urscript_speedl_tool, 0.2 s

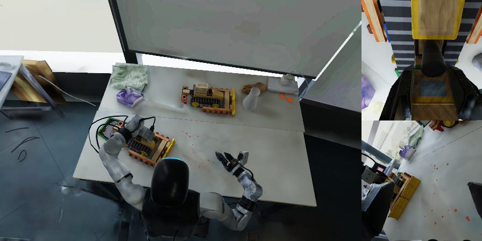R 198 994 400, -56 16 81, 61 74 27, 81. L -231 1007 510, -25 96 13, -43 1 -90, 31. Camera 1107, 0 86 51, 100 0 0

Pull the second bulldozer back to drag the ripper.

speedl(in_tool([0.000, 0.000, 0.000, 0.00, 0.00, 0.00]), a=5) # right
rq_move(0) # right
speedl(in_tool([0.074, 0.003, -0.021, -0.02, -0.02, -0.02]), a=5) # left
rq_move(255) # left
